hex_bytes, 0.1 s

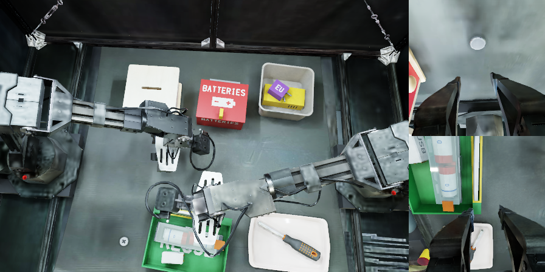R 20 775 57, -3 100 -1, 13 2 99, 30. L -129 856 231, -40 92 0, 2 1 -100, 37. Camera 923, 1 95 30, 100 -1 0

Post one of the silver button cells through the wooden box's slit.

74C81F7C780180C7998DE85F81584580F7C78237F7
